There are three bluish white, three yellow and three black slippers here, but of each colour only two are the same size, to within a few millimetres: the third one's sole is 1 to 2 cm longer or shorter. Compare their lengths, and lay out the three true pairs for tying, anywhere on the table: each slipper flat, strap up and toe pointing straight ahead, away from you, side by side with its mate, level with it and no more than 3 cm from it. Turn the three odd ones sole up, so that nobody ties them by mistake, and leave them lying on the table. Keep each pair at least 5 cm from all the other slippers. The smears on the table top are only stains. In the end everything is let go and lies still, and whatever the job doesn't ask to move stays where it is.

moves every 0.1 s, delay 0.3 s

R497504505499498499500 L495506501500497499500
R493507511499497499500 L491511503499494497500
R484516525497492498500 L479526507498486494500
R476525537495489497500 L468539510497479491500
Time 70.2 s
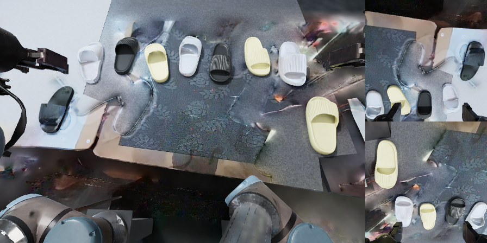C564 R593584325502587550400500504087 L422588330499589545400497504087

R466535553493484495500 L454556514497469488500
R458544565491480494500 L443569517496462486500
R451550574490477494500 L436578519496456484500
R447553579490474494500 L431584519496453483500
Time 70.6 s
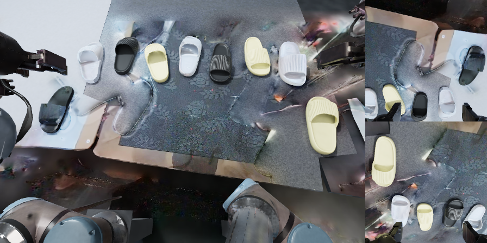C564 R590587330501588548400502499087 L418594331498590544400501494087

R445555582490473494500 L429587520496452483500
R444556583491473494500 L427589519497451484500
R443556584491472495500 L427589520497450484500
R443557584491472496500 L426590519497450485500
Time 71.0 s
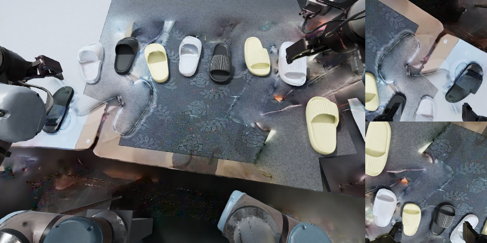C564 R580598347497592540402505480087 L404611336495592539409512460087

R443557584491472496500 L427589519498449486500
R444557584492471497500 L427589519498449487500
R444557584492471498500 L432583518498453488500
R444557584492471498500 L437577517499456489500
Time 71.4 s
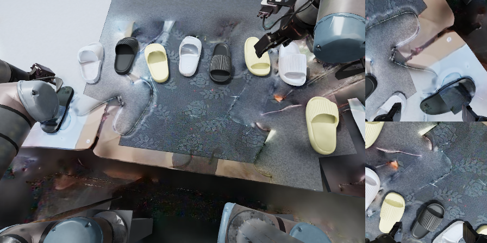C564 R567611368492595532410507458087 L387632342492594534435521427087

R444557584493471499500 L450562513499465492500
R444558584493471500500 L460548511500472494500
R444558584493471501500 L474532507500482496500
R444558584493471502500 L484519504500489498500
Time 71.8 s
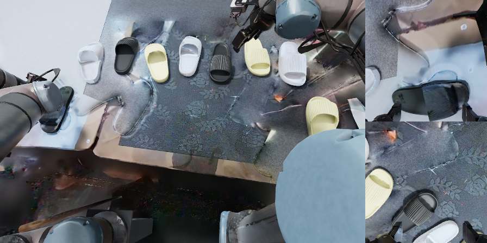C564 R554624388488597523422505437087 L370652346489595528471524408087

R444558583493471502500 L491510503500494499500
R444558583494471503500 L495504502
R444558582494471503500 L497502501
R444558582495471504500 L498501501
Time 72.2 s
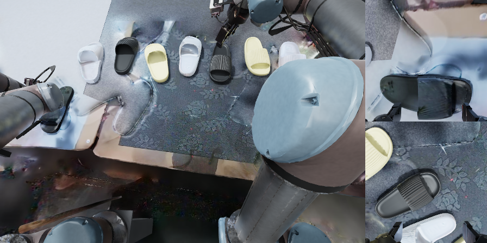C564 R543636406484598515437501422087 L363661348488596526488525404087

R448554576495473504500
R452550569496475504500
R462541554497480504500
R470533541497484503500
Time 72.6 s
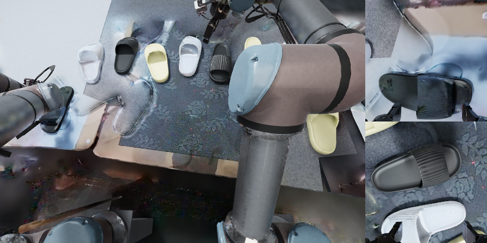C564 R530649427479598505458496409087 L362662348488596526491525404087

R481522525498490502500
R488514514499494502500
R494508506499497501500
R497505503
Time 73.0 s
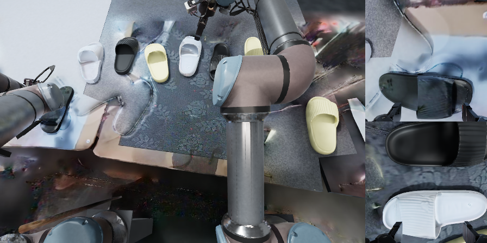C564 R519661444475597497478491403087 L362662349488596526491525404087

R498503501
R499502500
R499502500
R499502500
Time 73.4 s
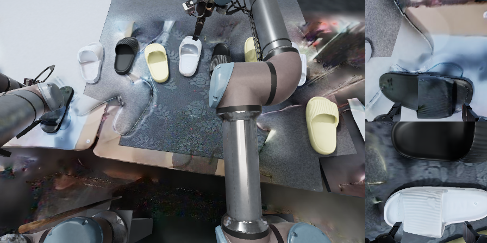C564 R517663447475597495482491402087 L362662349488596526491525404087

hold
hold
hold
hold
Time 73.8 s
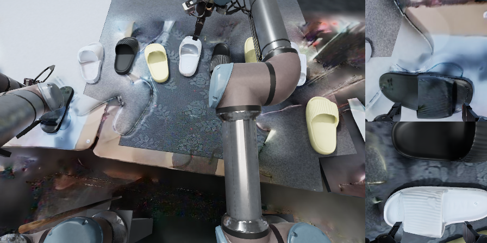C564 R517663447475597495482490402087 L362662349488596526491525404087

R498507500 L499505500
R496512501 L498511501
R492524504 L496523502
R489535506 L494535503
R488542508 L494542504
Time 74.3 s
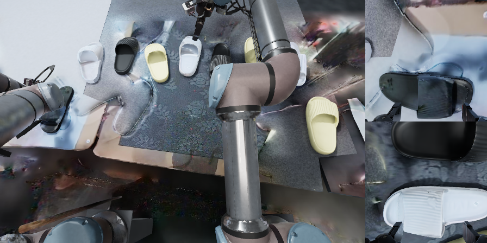C564 R516664447474597495482490402087 L362663349488596526491525404087

R487545510 L493546505
R488542509 L494543505
R489539508 L495539506
R492530505 L496531505
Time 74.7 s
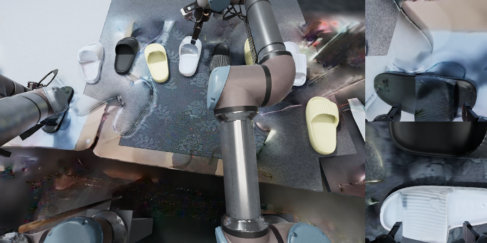C564 R514671448474597495482490402087 L361669350488596526491525404087

R494523503 L497524504
R496515502501500500460 L498516503500499500460
R498509501501500500460 L499510501500499500460
R499506500500500500460 L500506500500499500460
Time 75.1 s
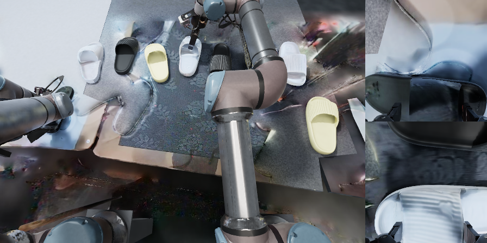C564 R512681450474597495482490402087 L360679351488596526491525404087

L500503500
R500492499500500500460 L500502500500500500460
R500485497500500500460 L500502499500500500460
R501468493500500500460 L500502499500500500460
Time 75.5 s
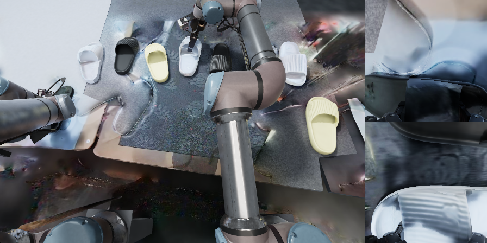C564 R511684450474597495482490402076 L359681352488596526491525404074

R501450489500500500460 L500501499500500500460
R497436480 L500501499
R493428472
R482437459501499500490
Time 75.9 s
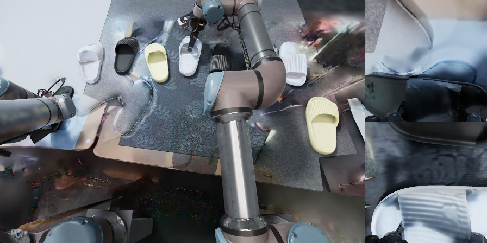C564 R511681450474597495482490402074 L359681352488596526492525404070

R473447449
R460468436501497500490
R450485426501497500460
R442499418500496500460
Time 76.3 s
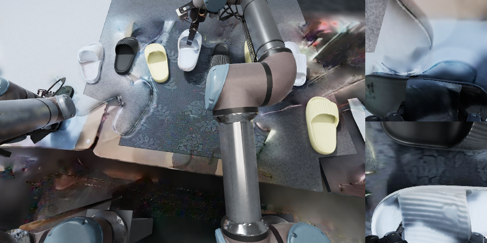C564 R509667443475597494483490402072 L359682352488596526492526404070

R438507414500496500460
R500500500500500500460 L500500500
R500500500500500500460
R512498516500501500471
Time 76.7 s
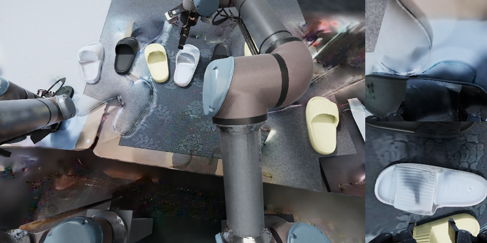C564 R497662427475597494485490402048 L359682352488596526492525404070

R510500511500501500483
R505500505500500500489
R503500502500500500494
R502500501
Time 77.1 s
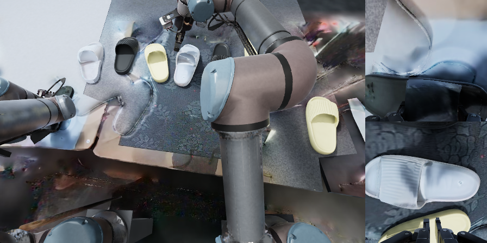C564 R494662424475597494486490402008 L359682352488596526492525404070

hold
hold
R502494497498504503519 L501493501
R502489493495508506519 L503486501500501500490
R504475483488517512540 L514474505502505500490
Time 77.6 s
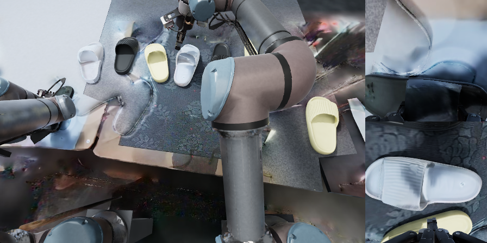C564 R495662425475597494486490402000 L359682351488596526492525404070

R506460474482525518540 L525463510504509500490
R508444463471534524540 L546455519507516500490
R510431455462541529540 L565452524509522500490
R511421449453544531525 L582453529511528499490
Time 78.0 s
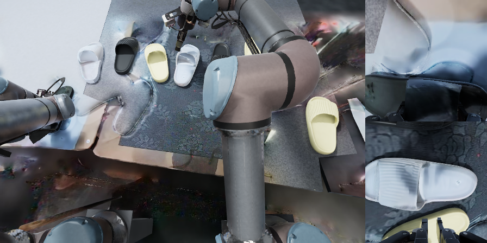C564 R496660423470595491480485403017 L360679351488596526491525404070

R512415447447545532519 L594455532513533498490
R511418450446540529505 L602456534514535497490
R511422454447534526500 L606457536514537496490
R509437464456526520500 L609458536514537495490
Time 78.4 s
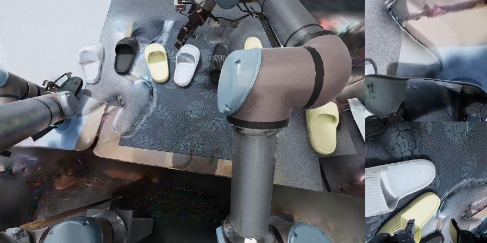C564 R497648414449584481462458418054 L371670355492594532478530407070

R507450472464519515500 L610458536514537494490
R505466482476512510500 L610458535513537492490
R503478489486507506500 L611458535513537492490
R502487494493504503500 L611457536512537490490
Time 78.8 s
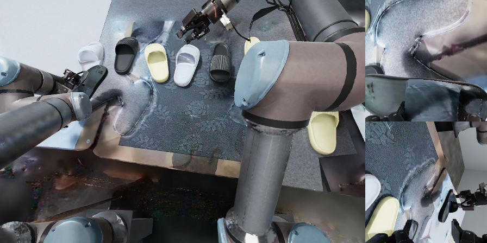C564 R500628401421554470457417463059 L399660364508590544451542423070

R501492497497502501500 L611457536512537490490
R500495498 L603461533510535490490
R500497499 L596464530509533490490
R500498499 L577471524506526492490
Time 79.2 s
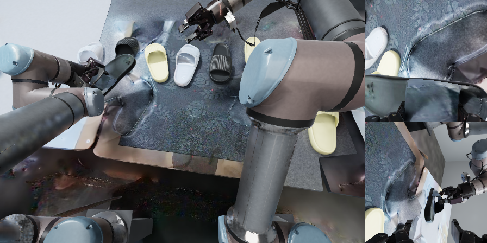C564 R501622398416543468461410480059 L425650372529584547434552446070

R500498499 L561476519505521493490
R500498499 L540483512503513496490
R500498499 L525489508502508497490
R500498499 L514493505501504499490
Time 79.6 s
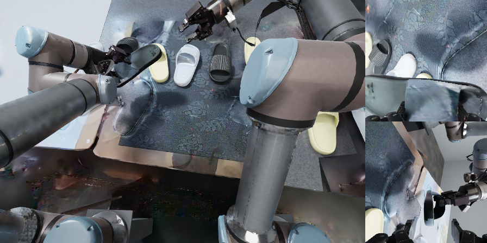C564 R501622398415543469461410481059 L448642379547578542427561469070

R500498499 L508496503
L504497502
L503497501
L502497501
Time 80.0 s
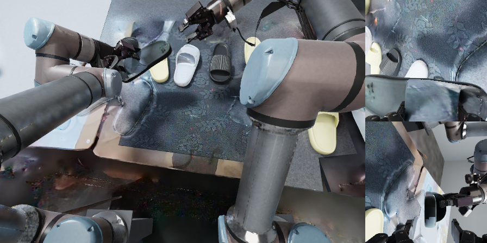C564 R501622397415543469461410481059 L455639381553575539427564476070

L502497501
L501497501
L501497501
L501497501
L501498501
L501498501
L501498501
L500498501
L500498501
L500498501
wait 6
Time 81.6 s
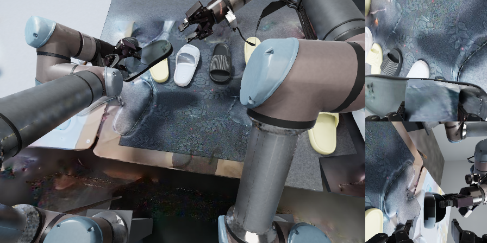C564 R501621397415543469461410481059 L456639382553575539426564477070

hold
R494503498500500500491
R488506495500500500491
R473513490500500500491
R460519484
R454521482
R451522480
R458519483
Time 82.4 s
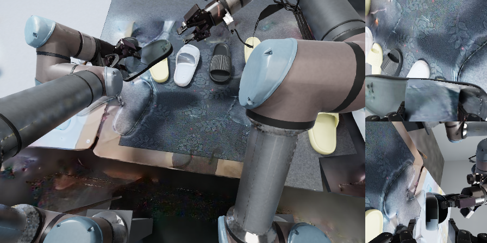C564 R498623396415543469461410481050 L456639382553575539426564477070

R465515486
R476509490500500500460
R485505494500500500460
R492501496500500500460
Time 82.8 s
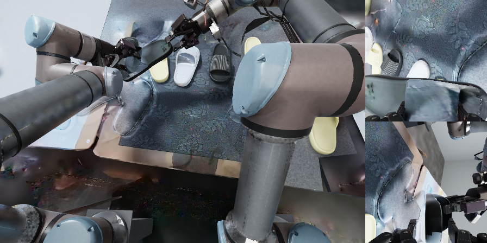C564 R488629392415543469461410481050 L456639382553575539426564477070

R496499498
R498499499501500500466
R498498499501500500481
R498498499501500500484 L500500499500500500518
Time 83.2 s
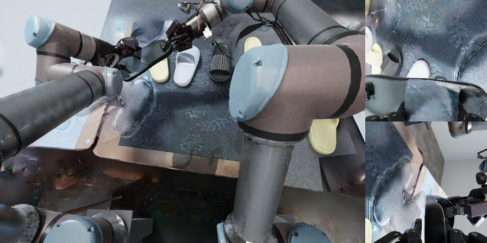C564 R483631391415543468461410482034 L456639382553575539426564477070

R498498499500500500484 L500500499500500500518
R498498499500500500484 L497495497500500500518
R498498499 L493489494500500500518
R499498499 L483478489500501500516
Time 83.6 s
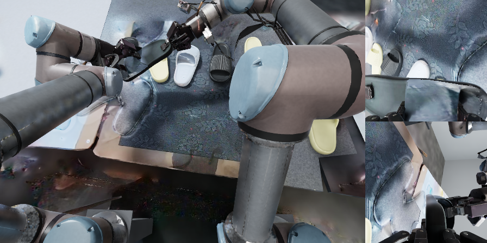C564 R483631391415543469461410481016 L456639382553575539426564477070

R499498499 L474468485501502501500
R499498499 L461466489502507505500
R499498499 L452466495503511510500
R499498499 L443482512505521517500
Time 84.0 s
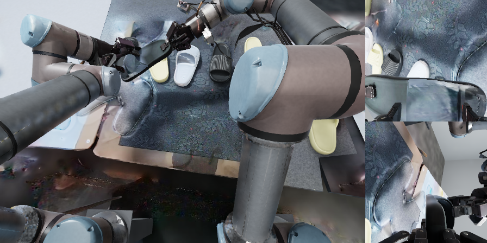C564 R483631390416543469461410481016 L454636380553575539426564477087

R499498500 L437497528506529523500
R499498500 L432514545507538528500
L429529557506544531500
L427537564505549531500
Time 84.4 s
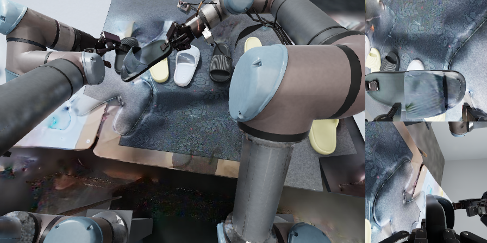C564 R483631390416543469461410481016 L443629380551578536420558486087

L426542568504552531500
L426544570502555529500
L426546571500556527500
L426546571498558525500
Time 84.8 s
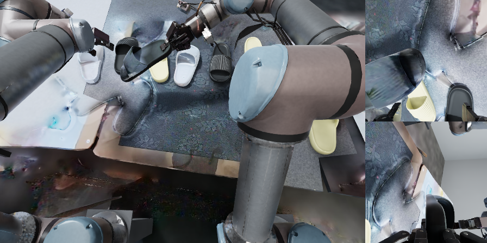C564 R483631390415543469461410482016 L429633391542587527409540514087

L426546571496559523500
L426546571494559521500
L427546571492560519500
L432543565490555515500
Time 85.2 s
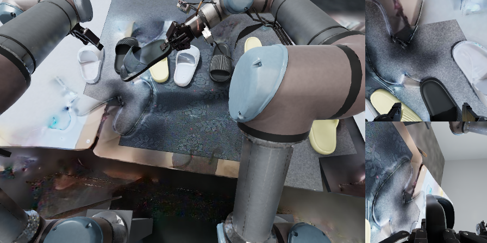C564 R483631390415543469461410481016 L412643408529595513418517555087

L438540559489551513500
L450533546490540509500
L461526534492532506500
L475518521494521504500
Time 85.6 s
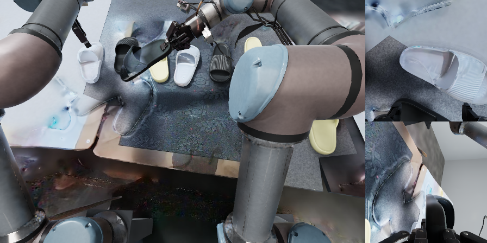C564 R483631390415543469461410481016 L393655428512599496456509589087

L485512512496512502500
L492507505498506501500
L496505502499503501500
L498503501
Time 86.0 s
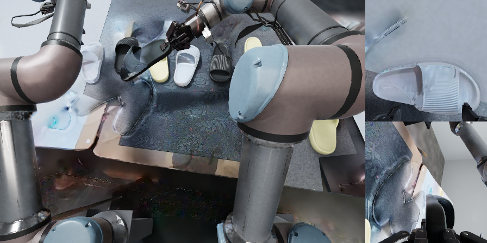C564 R483631390415543469461410481016 L383661438503599487483514598087

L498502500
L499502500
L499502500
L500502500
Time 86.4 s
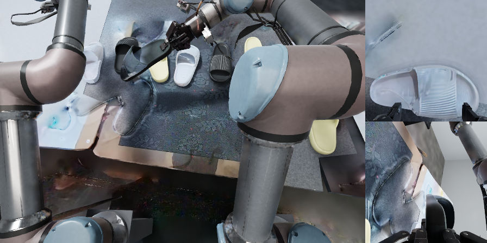C564 R483631390415543469461410481016 L381662439502599486486515598087

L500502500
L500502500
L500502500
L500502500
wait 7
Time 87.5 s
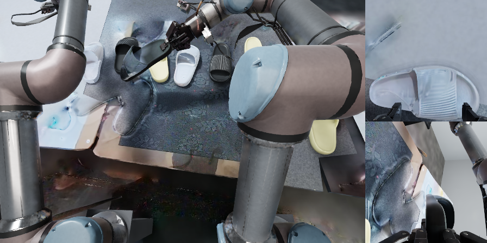C564 R483631390415543469461410481016 L381662439502599485487515598087

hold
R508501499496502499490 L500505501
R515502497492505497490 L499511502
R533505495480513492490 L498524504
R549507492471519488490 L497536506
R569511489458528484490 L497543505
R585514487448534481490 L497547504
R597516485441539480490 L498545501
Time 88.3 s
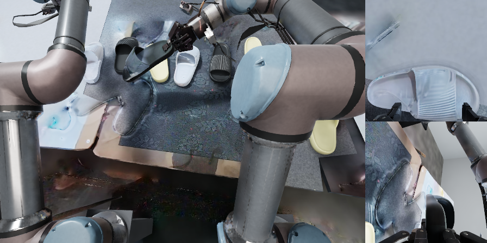C564 R485631390415543469459410486016 L381664439502599486487515598087

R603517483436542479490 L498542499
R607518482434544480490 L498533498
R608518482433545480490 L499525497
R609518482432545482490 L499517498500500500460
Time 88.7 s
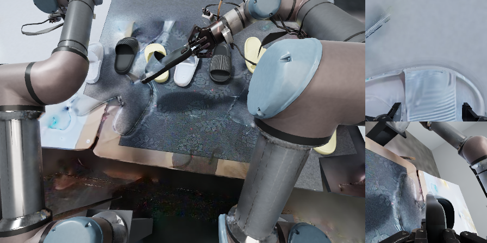C564 R502634387414544473449419529016 L381674441502599486487515598087

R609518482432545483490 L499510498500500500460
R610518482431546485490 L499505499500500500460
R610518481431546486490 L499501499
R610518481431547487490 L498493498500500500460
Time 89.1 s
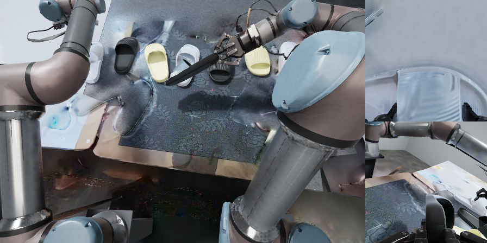C564 R531639382413546481463466587016 L381682440502599485487515598087

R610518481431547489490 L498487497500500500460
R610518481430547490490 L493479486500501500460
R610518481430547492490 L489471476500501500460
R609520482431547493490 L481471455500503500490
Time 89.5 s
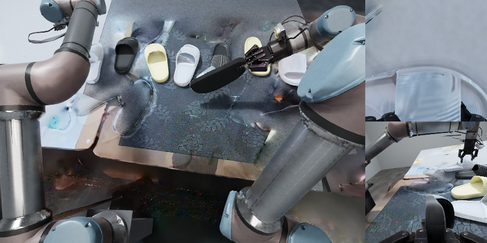C564 R557644378413547488500524597016 L381683440502599485487515598076

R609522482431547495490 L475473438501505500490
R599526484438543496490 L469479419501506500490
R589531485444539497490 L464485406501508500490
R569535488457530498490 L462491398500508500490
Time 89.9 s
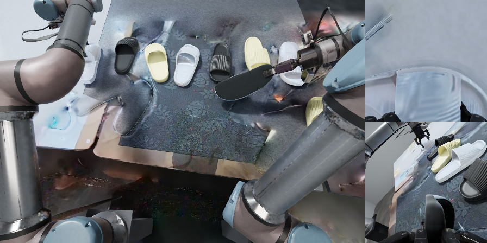C564 R584648373413548495536571561016 L379678435502599485488515598076

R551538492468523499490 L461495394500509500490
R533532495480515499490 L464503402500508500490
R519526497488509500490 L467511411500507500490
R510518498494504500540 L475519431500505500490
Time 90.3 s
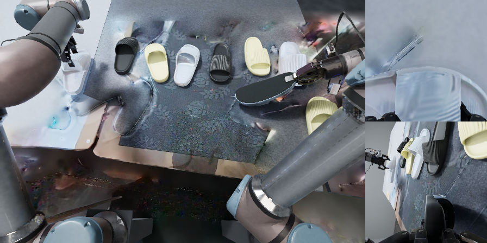C564 R605655369413549501549587508016 L370674414501599485495515599075

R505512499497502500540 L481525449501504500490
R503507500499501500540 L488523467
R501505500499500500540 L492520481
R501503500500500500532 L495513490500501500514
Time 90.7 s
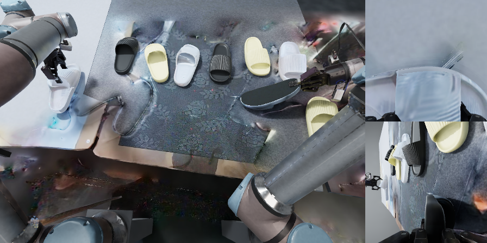C564 R611661368413550502550586492016 L362676393500599485501515599075

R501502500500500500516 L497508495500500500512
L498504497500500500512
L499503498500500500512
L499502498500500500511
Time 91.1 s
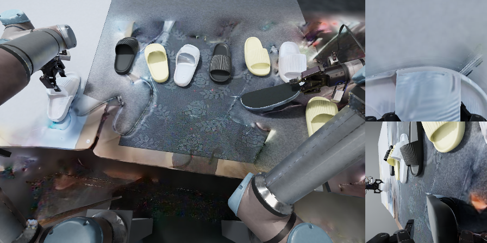C564 R611662368413550502550586491056 L360681388500599485502515599075

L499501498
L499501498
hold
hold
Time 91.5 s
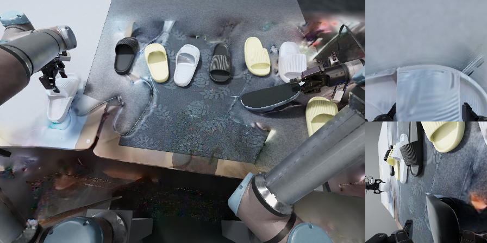C564 R612662368413550502550586492060 L360682387500599485503515599087

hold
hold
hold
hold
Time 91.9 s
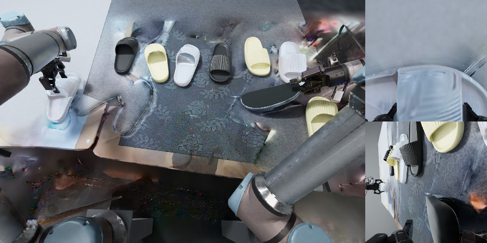C564 R612662368413550503550586492060 L360682387500599485503515599087

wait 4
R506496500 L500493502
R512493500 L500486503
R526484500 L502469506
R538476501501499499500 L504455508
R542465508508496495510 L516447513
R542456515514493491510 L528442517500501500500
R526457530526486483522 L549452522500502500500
